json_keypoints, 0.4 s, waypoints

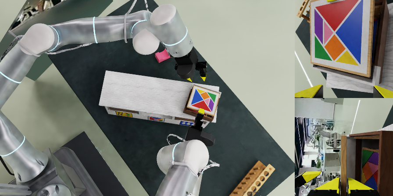R 733 -181 240, 79 54 -28, -22 -17 -96, 6. L 815 -55 255, 16 -52 -84, -62 61 -50, 50. Camera 362 -313 1533, 17 23 -96, 81 -59 0
{"right": {"points": [638.0, -246.5, 273.9, 736.0, -179.2, 252.9, 730.2, -183.5, 227.9]}, "left": {"points": [795.7, 7.2, 355.3, 793.3, -33.8, 237.2, 836.6, -76.7, 272.1]}}

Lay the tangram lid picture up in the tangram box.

{"right": {"points": [640.6, -245.0, 257.4, 737.7, -177.9, 233.3, 733.2, -181.2, 214.1]}, "left": {"points": [795.6, 6.9, 355.5, 793.4, -34.2, 237.5, 836.4, -76.9, 272.3]}}
